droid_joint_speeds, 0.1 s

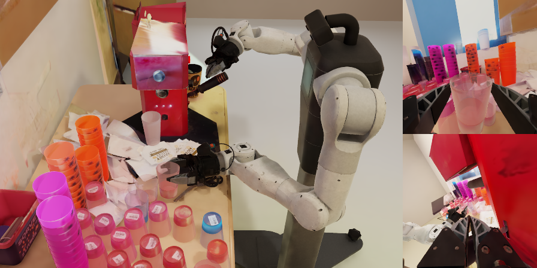R joints -128 -36 133 -117 64 34 54, 347 -247 298, 51 82 -24, 74 -57 -36, 0. L joints 84 -76 -37 -93 -6 2 72, 464 100 145, 94 33 6, 34 -93 -15, 69. Camera 325 980 965, 3 -80 -60, -100 -4 0

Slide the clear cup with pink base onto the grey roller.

[0.00, 0.00, 0.00, 0.00, 0.00, 0.00, 0.00, 1.00, -0.17, -0.02, 0.18, -0.01, 0.33, 0.70, 0.08, 0.27]
